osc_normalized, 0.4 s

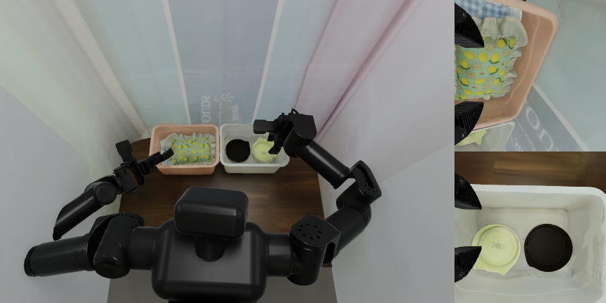R 473 -217 236, 3 16 -99, 100 6 4, 46. L 411 238 241, 70 -41 -59, 3 -80 60, 68. Camera -45 -26 1383, 39 0 -92, 5 -100 2

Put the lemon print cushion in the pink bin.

[0.000, 0.000, 0.000, 0.000, 0.000, 0.000, 0.10, -0.178, 0.001, 0.169, -0.002, 0.004, -0.003, -0.60]
